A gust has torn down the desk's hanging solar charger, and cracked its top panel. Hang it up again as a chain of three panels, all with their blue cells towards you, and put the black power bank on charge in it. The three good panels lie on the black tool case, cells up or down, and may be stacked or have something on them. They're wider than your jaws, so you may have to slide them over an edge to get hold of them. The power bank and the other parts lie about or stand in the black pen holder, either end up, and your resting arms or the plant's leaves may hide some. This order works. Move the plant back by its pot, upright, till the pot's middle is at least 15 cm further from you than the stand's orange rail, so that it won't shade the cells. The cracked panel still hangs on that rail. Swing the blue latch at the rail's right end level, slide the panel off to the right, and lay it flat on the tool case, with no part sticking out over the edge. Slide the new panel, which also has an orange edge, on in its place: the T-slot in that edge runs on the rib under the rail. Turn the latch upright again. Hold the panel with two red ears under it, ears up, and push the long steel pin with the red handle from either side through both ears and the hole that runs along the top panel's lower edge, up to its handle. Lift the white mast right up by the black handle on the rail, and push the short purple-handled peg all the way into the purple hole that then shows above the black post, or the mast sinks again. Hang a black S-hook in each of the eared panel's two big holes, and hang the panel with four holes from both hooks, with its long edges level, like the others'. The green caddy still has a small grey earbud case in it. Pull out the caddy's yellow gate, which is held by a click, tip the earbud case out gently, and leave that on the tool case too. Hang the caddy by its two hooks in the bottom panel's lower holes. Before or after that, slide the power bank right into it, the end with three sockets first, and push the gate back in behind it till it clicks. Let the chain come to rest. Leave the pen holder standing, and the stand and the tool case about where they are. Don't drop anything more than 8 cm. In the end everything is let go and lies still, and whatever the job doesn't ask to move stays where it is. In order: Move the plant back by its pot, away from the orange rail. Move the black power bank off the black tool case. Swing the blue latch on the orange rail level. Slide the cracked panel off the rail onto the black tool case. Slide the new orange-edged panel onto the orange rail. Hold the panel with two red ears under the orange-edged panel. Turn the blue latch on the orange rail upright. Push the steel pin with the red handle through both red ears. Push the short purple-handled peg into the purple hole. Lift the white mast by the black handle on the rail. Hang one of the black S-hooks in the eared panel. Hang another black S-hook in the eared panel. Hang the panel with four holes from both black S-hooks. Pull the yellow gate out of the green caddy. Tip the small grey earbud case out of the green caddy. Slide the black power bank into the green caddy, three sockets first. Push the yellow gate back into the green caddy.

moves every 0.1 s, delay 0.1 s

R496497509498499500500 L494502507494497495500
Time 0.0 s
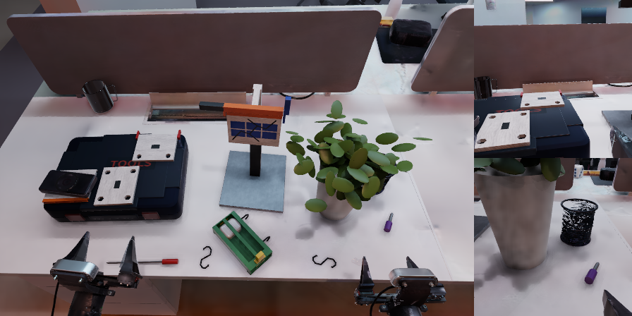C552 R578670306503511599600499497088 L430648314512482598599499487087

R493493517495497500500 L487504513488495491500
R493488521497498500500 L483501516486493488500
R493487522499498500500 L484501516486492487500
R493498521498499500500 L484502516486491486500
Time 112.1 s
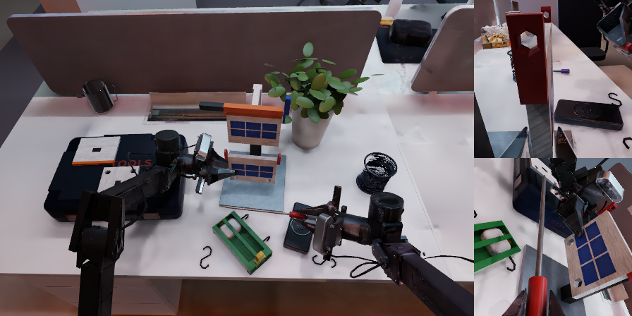C552 R532661331410519540515428568013 L497665367599501487487500401011

R519482504512498500490
R524480506513498499490
R531478510515500498490
R519484504511499499490
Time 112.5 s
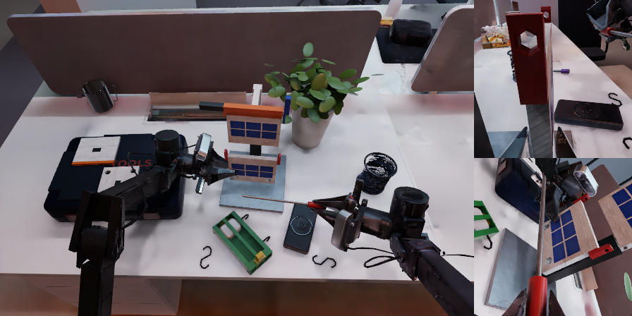C552 R543657334412516545515420557013 L497665367599501487487500401011

R518485504511498499490
R524481507513498498490
R531479510515499497490
R519484504511498498490
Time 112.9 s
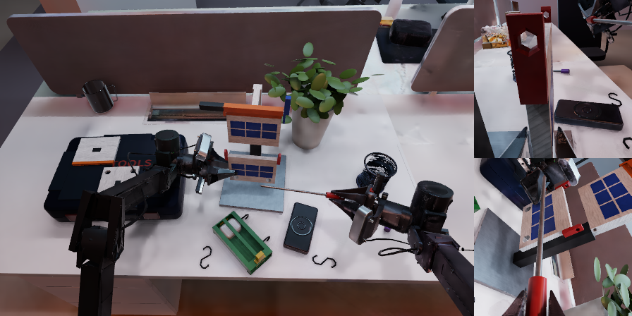C552 R553653338414513550514413547013 L497665367599501487487500401011

R518485503511498498490
R524482506513498498490
R531479510516499497490
R519484505512498498490
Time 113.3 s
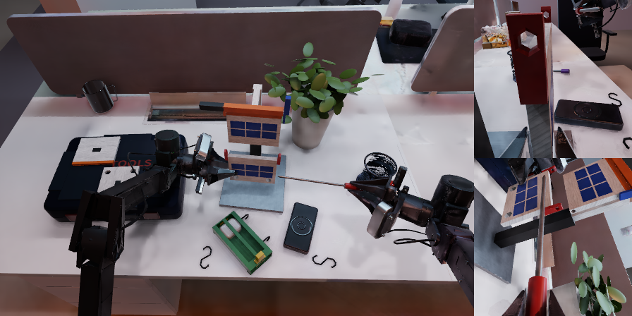C552 R564649341416510554511407535013 L497665367599501487487500401011

R516484509511497498490
R518483515512497497490
R520483518512498497490
R510487517508497498490
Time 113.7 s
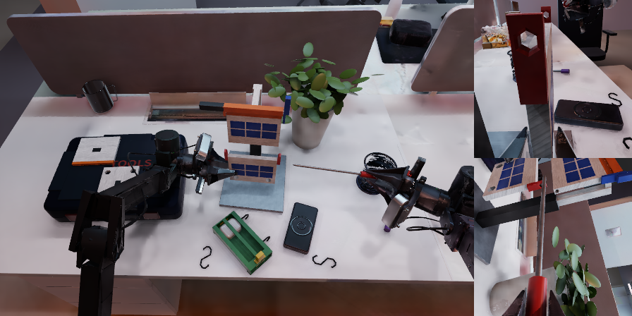C552 R572646347417507556508403524013 L497665367599501487487500401011

R501490516505496499490
R498492514503496499490
R497493511502497499490
R497493508502498499490
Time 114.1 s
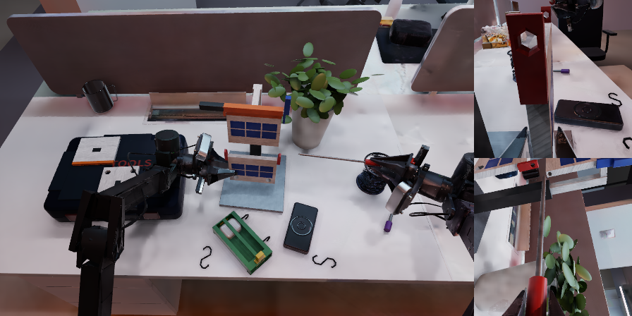C552 R575644354417506555506402521013 L497665367599501487487500401011

R498494507
R498493507502498500490
R498493506502498500490
R498493506502498499490
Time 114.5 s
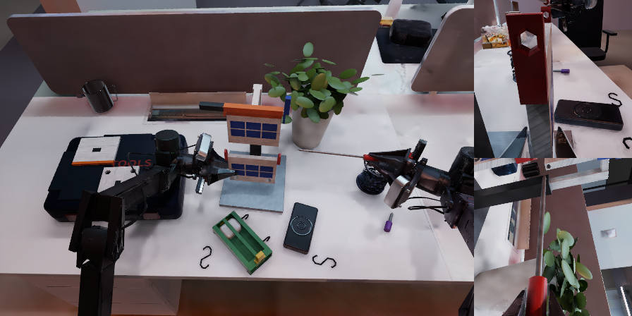C552 R575644357417507555506402521013 L497665367599501487487500401011

R498492506503498499490
R498494503503498500490
R497494500502498500490
R498493498
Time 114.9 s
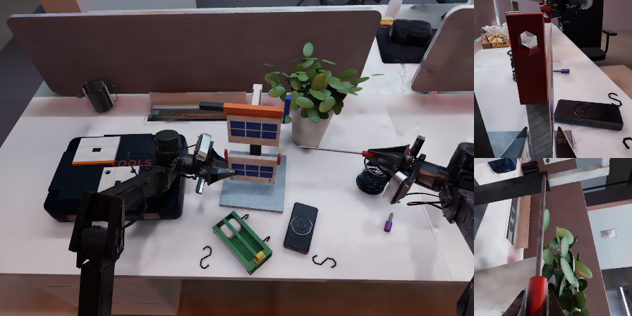C552 R576644360417507555506402521013 L497665367599501487487500401011

R498493498
R497492498503498499490
R497492498503498499490
R498494498
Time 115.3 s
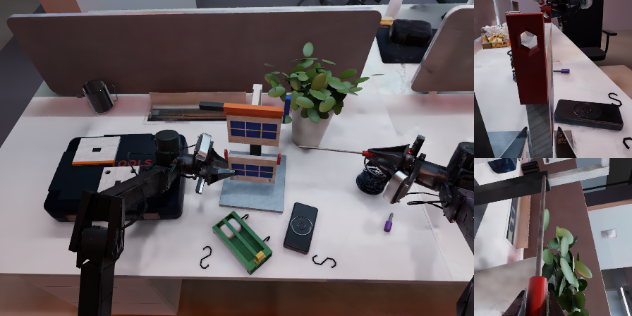C552 R576644360416507555505402521013 L497665367599501487487500401011

R498495498
R499496498
R499497498
hold
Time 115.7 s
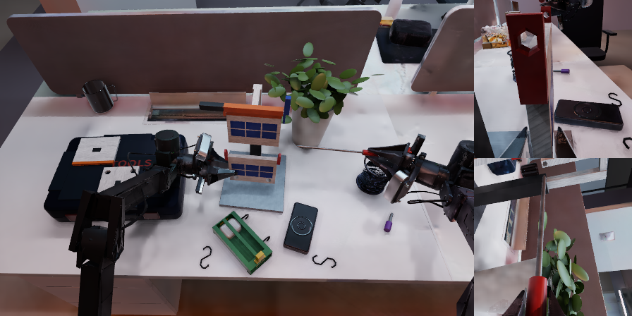C552 R575643360416507554505402520013 L497665367599501487487500401011

hold
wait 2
R497501502 L500499505
R493501504500500501490 L501499510
R492501505499500501490 L501500513499501501490
